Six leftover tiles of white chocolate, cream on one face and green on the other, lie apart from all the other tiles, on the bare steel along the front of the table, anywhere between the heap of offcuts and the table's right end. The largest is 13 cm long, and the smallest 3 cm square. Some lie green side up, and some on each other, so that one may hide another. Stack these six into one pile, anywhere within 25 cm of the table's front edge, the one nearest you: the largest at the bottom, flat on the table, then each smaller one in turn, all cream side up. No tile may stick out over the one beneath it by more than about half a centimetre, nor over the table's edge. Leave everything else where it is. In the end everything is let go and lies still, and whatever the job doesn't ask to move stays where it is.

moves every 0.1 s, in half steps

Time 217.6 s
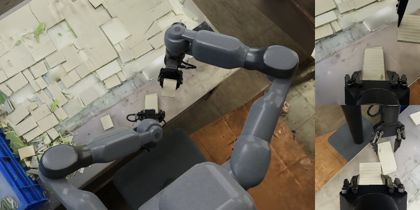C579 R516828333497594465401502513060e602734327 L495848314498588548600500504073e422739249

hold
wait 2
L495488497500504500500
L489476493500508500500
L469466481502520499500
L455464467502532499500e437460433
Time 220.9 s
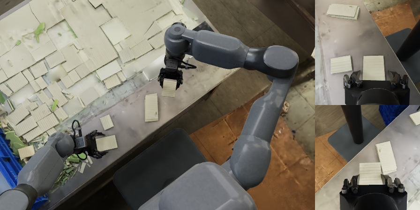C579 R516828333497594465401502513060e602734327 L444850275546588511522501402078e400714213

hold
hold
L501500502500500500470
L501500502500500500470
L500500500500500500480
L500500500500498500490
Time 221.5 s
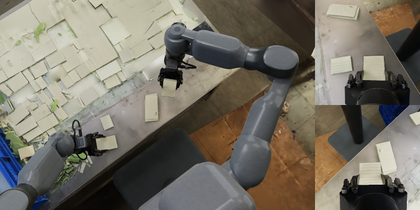C579 R516828333497594465401502513060e602734327 L444850275546588511522501402058e400714213

L500500500500498500490
L500500500500500500490
R504504505500496500490 L501486502500498500490
R509508511500494500490 L505472503500494500490
R514514517500494500490 L524462514499482498490
R517518517500494500490e493480504 L542460522499472498490
R516518516500494500490e491474505 L565464535502460499490
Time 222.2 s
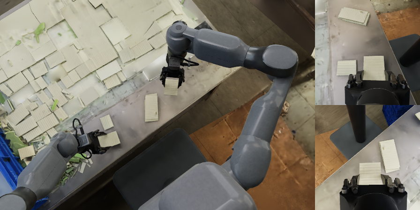C579 R519830335498593464400501508060e602733327 L449843280542589519539501408058e400711211

R515510518 L581470542502448499490
R506504511 L593474540500444497490
R501502504 L598480541499444496490
Re488476505 L600484539499444496490
Re485470504 L601486541500444497490
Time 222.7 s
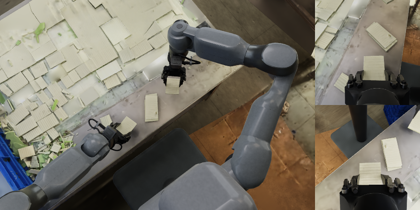C579 R520832337499593464400501507060e601729327 L469838293525588540583502444058e401718216

R501500504 L601490541500444497490
L601492541499444496490e544546601
L596494540499446496490e557544606
Re485472504 L586496541500448500490
Re484468503 L569498534499458498490
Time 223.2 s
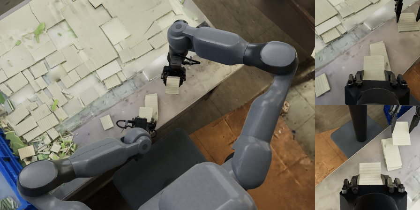C579 R520832337498593464400501507060e599726328 L488837303503588547599502490058e412731238

R503498503 L557498528500468497490
L525498518502482499490
L513500503
Le497510497
Le497510497
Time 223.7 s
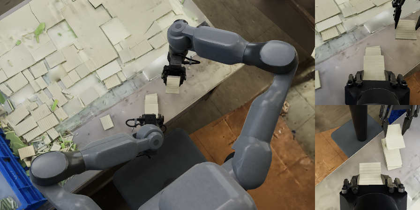C579 R520831337499594465400501507060e599725328 L495836307498588547600501503058e418736245

hold
hold
hold
hold
L500510513
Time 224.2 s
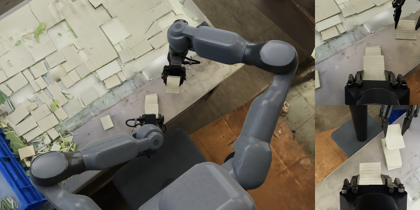C579 R520831337499594465400501507060e599724328 L495837307498588547600501503058e418737245

L499520524
L499530537
L497536544
L495534535
L496530524
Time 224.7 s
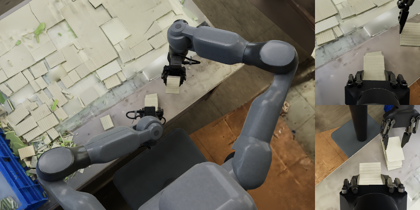C579 R520832337499594465400501507060e599724328 L495844316498588547600501504058e421740248

L500524510
L501518502
L502510499
hold
hold
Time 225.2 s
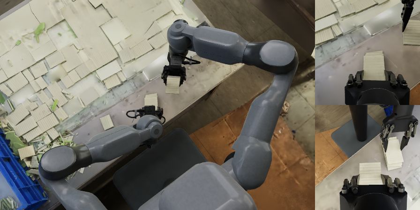C579 R520832337499594465400501507060e599724328 L495846317498588547600501504058e422742248

hold
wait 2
L500500500500500500517
L500500500500500500517
L500500500500500500513
hold
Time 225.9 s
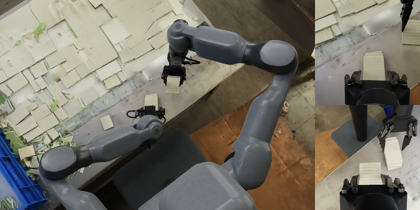C579 R520832337499594465400501507060e599724328 L495846317498588547600501503074e422742248

hold
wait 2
R489502493500498500490 L493486498
R479504487499496498490 L488474495499498498500
R467506478499494498490 L460466483496492498500
R460508476 L439464473494486499500
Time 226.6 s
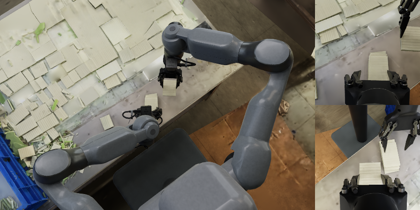C579 R516832335500593464400502505060e595724329 L491843315498589546600500505074e419739246

R453508471500496500490e453482513 L410470463493480501494
R449508467500494500490e446480513 L398474455492478499494
R452508470502492499490 L385486449490476498494
R450508468500492500490 L384494448490476498500
R453510469500494500490 L388504450490478498500
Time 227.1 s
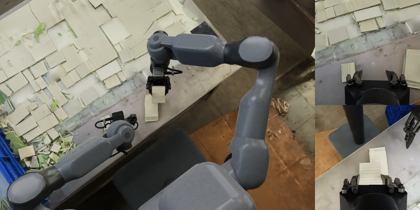C579 R504834327501593464400502500060e583721332 L464838304489592538597500526067e405733228

R453508471500494500490 L396508453492478496500
R462506477 L414510459493482498500
R469506481500496500490 L432508468493486498500
R482504491e474490500 L466502484496492498500
R493500498e484488500 L488500495
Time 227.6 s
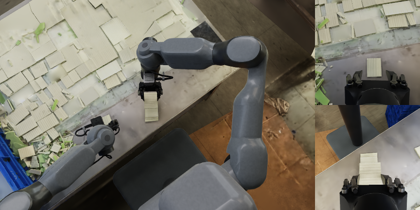C579 R495836321502593464400501496060e574721333 L444840296486594532592501538067e398731214

R502500506
hold
hold
hold
hold
hold
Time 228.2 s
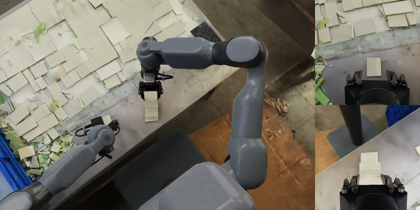C579 R496836322503593464400501497060e574721333 L444840296486594532592500539067e398732214

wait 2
R500514487 L496514508508500504500
R500530474 L494530518515500506500
R505542465 L496546514515500506500
R506546466 L496548514514500507500
R505534478 L499536508508500504495
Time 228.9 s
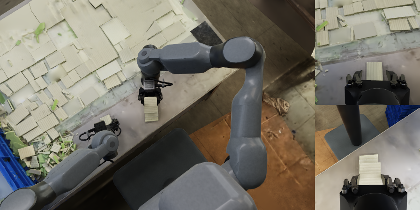C579 R495843317502593465400501497060e573723333 L443848299481589542592500540066e399737215

R505524488 L501524502503502500495
R502512496 L498510504e506490513
R502506499 L498506501e504488515
hold
hold
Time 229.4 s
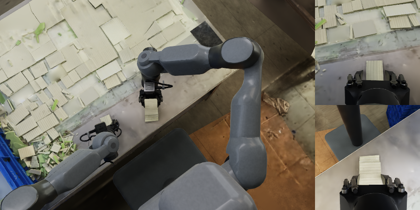C579 R495846316503593464400501497060e572724334 L443850300481588543592500539062e399736216

hold
hold
R500500500502500499517 L501500502500500500472
R500500500502500499517 L501500502500500500472
R502498499500500500513 L500500500500500500482
L500500500500500500491
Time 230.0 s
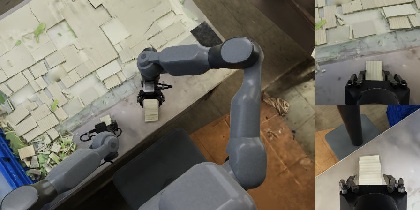C579 R495846316503594465400502497075e572724334 L443850300481588543592500539045e400736216

L500500500500500500491
L502500499500500500490
hold
R507488505500504500500 L500490500
R512478508500506500500 L500480500
R533472524500518500496 L505468503
R553472536500528500500 L515464506500502500490
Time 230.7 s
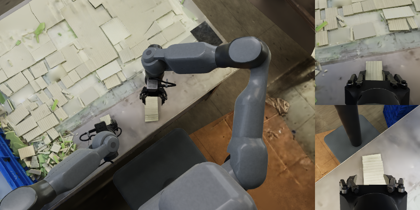C579 R500841319500594465400502505074e580723332 L444846300481588543592500539045e400734217

R583478556500540500490 L535464510500508500490
R599484566500548500492 L549464512501510502490
R610488573500554500488 L564468515501514502490
R610490573498554501492e636530442 L574472517500516500490
R611490574498554501489e627538434 L578474519500516500490
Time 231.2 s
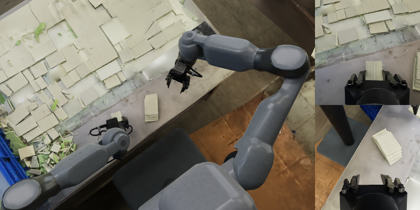C579 R525838335486594468411503546059e610725322 L458839303486588545596501529045e403732224

R609492576501556502493 L578474519500516500490
R611496577501556502493 L579478517500516500490
R609498576500556503500 L578482519502516499490
R612504576501556502500 L579488517500516500490
R612508576500556500500 L579492517500516500490
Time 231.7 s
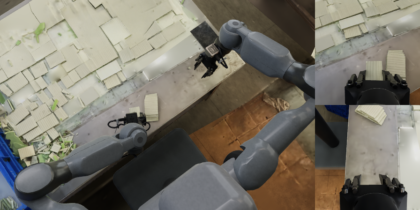C579 R553838355473594479444502583051e631732306 L479834308493588546599500514045e410731236

R611510574500554500500 L577492517500516500490
R612510576501554502500 L570494515500514500490
R605508574501552502500 L557496515500512500490
R601508569500550500500 L546498511500508500490e519522520
R581506557500540500500 L522498508e506524508
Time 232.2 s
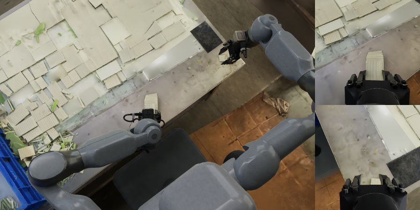C579 R577840371466594491482503598051e638736298 L494833311498589546600500504045e418733245

R567504546503532500500 L508498504
R536502525503516500500 L498498504
R512500508e498492501 L498498504
Re497492505 L498498504
R503506497 L498498504
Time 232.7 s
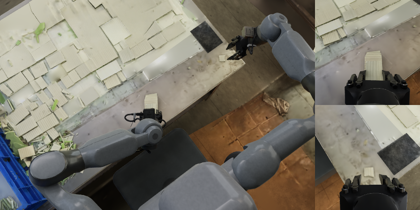C579 R585840376465594497495501600051e639735296 L495833311498589546600500504045e418735245

R503504497
hold
hold
hold
R492518499 L499514511
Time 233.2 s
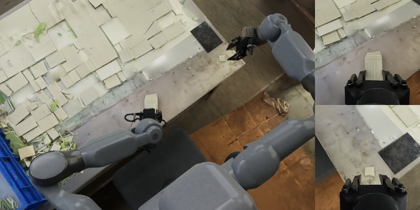C579 R585841377465594498496501600051e639735297 L495833312498588547600500504045e418735245

R484534500500498500500 L498530523
R484548493496494498500 L500542526
R485550494 L501546523
R492540496499498498494 L500536513
R499526496499498498494 L500524503
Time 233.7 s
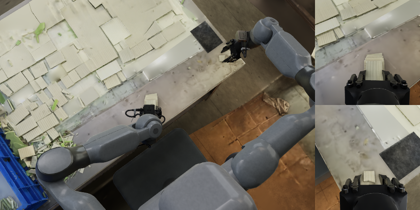C579 R581850377465594496493501600048e635734302 L494842317498588547600500504045e421740247

R503514495 L503512500
R500506497 L504504499
hold
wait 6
R502502499500500500495
R502504499500500500495
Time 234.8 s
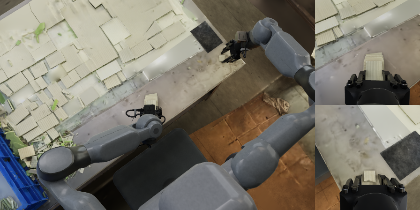C579 R581851376465594496493502600044e634734303 L495843317498588547600500504045e421741248

R502504499500500500474 L499500498500500500518
R503504497500500497476 L499500498500500500517
R504504499500500497484 L500500500500500500513
R504504499500500500490
R504504499500500500490
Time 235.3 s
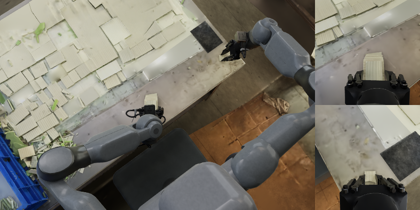C579 R581851376465594496493501600029e634734303 L495843316498588547600500504061e421741248

R504504499499500498490
R504504499
R501490494 L498494501
R498476491500498500490 L498486501
R472462482501486502490 L497478497
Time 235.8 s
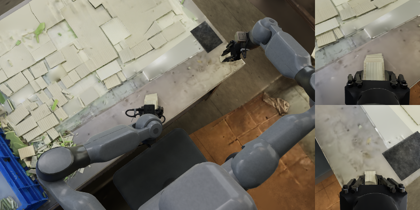C579 R581849374467594494490503599029e635734302 L494841317498588547600500504061e420739247

R450454477501476502490 L494474492
R419456458501464504490 L483474486
R401460447501456504490 L475474479
R388464437500450503490 L466478471
R385466437501446502490 L461480465
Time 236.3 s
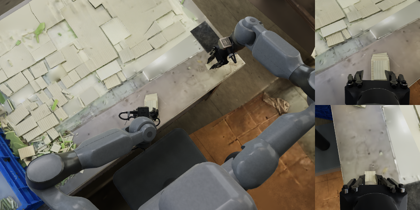C579 R563842363469594484460503592029e634734303 L489835313498588547600500504061e416735242

R386468434501444502490 L457484463
R384468432501446502490 L457486463
R384472432501446502490 L458488465
R386476431500444503490e435504554 L459490466
R386484431500444500490e425508557 L467494473
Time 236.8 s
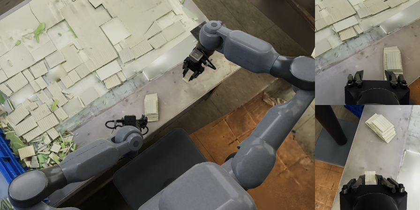C579 R536835346480594472421502562029e621732315 L478832305498588547600500504061e406730230

R385492427498444501490 L474496478
R385492424498444501490 L489498486
R386492428500444500490 L496498495
R390492430500446500490
R396492433501448502490
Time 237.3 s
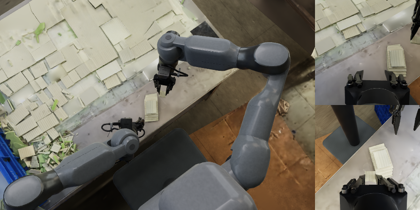C579 R506834326497594465401502514029e594731330 L474831302498588547600500504061e404729226

R414492446501458502490
R430494456500468500490e406480518
R461496478500484500490e445480509
R486496496502494499490
R498496504
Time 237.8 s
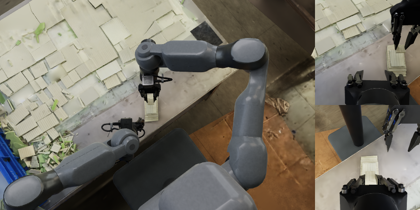C579 R495833319504594465400502495029e578729333 L474831302498588547600500504061e404729226

R498496501
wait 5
R499516493
R500530484
R502542477
R503546479
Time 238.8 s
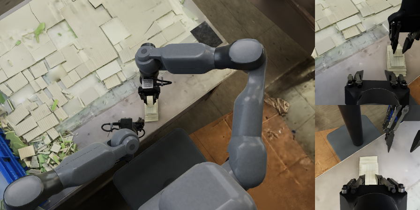C579 R495839317503594465400502495029e577731334 L474831302498588547600500504061e404729226

R504536486e487496500
R504524492e488488502
R503510500
hold
hold
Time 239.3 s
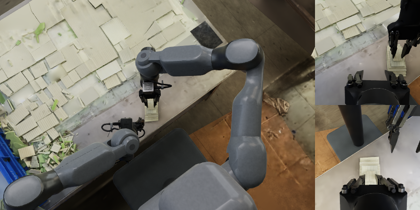C579 R495843315504594465400502495029e575730334 L474831302498588547600500504061e404729226

hold
R498500501500500500517
R500500500500500500517
R501486502500500500513
R505472503
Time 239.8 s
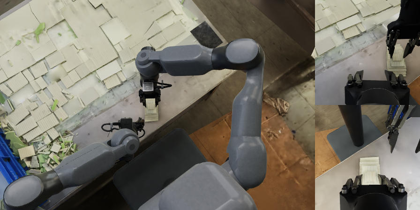C579 R495841315504594465400503495044e576729334 L474831302498588547600500504061e404729226

R517450514
R526436522e538456492
R535428533e547450487
R547426539
R542436535
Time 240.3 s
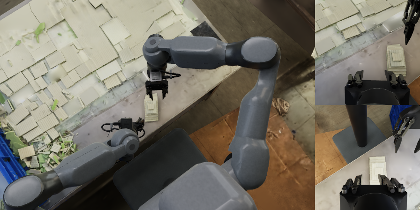C579 R504825321505593465400503494045e585721331 L474831302498588547600500504061e404729226

R534448529
R518472516e519474492
R502490506e505480496
hold
hold
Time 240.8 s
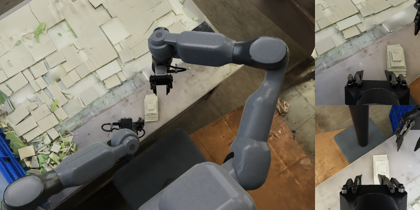C579 R507820324504594465400502495045e589717330 L474831302498588547600500504061e404729226

hold
hold
hold
hold
hold
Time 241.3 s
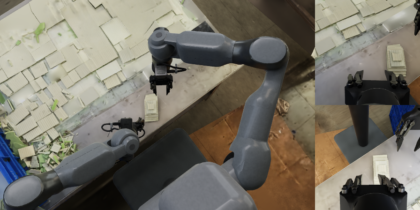C579 R507820324504594465400502495045e589717330 L474831302498588547600500504061e404729226

hold
hold
hold
hold
hold
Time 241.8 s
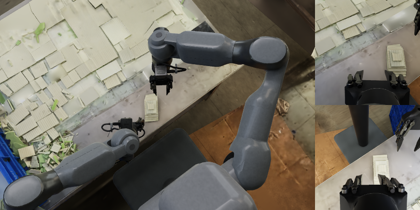C579 R507820324504594465400502495045e589717330 L474831302498588547600500504061e404729226

done
